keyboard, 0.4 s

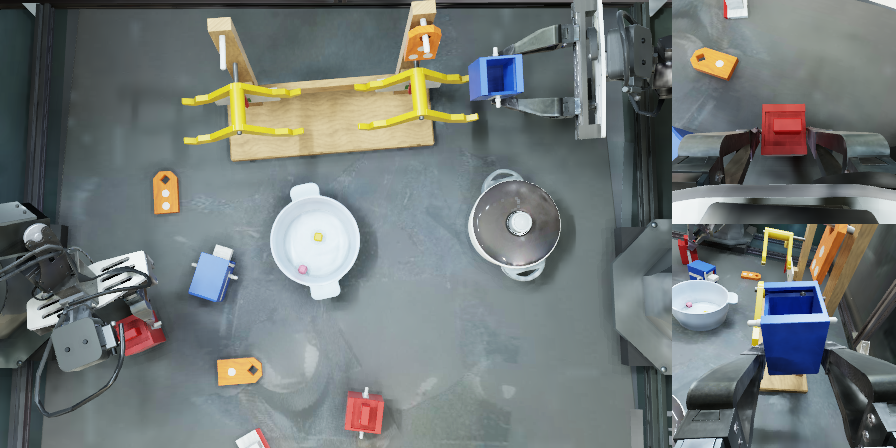R 178 678 244, -97 24 -3, -8 -21 97, 40. L -278 800 -42, 23 82 -52, -91 0 -40, 40. Camera 857, -1 99 12, 100 1 0

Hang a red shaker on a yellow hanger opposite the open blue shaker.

R> r1 w1 x40 L> r6 x40
